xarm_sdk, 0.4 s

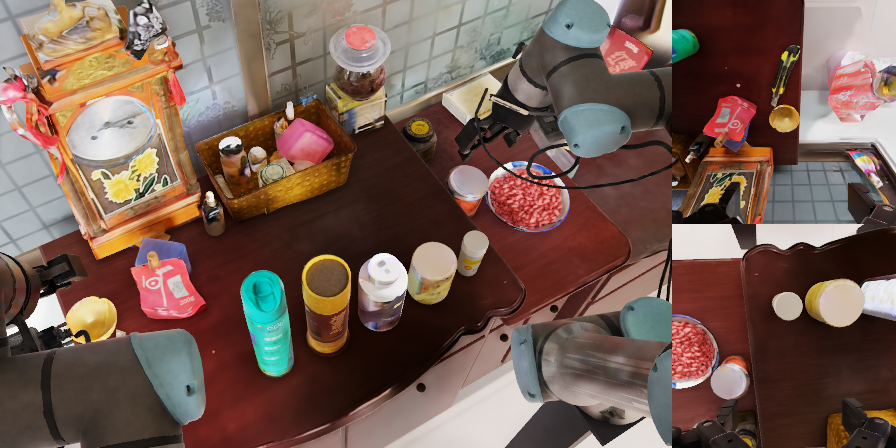R 382 -305 272, 21 9 -97, 7 99 11, 87. L 381 402 427, 47 0 -88, 1 100 0, 87. Camera -98 252 1118, 47 -27 -84, -49 -87 0
right.set_servo_cartesian([382.0, -304.8, 272.4, 173.5, 11.4, 174.8])
right.set_gripper_position(844)
left.set_servo_cartesian([380.6, 401.9, 426.6, 179.9, 28.0, 179.4])
left.set_gripper_position(849)

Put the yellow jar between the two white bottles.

right.set_servo_cartesian([382.8, -401.3, 402.7, 177.0, 26.1, 177.7])
right.set_gripper_position(850)
left.set_servo_cartesian([380.8, 401.9, 426.6, 179.9, 28.0, 179.5])
